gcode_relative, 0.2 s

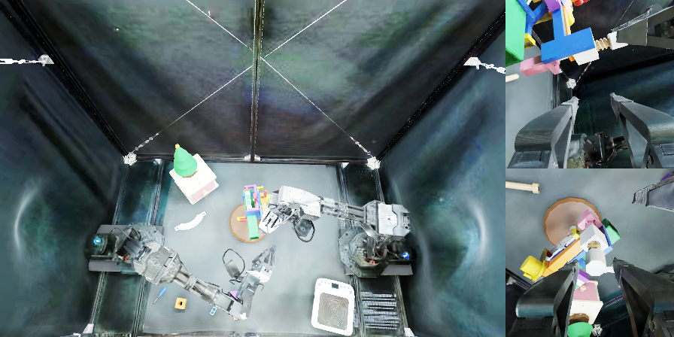R 49 -58 307, -4 9 -100, -83 56 8, 34. L -35 -63 258, 91 -41 -5, -7 -26 96, 32. Camera -217 19 1256, 44 -1 -90, 1 -100 2

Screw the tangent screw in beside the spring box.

T1 G91 G1 X0.0 Y-0.3 Z0.3 A0.0 B0.0 C0.0 S29.3
T2 G91 G1 X0.0 Y0.0 Z0.0 A0.0 B0.0 C0.0 S32.4
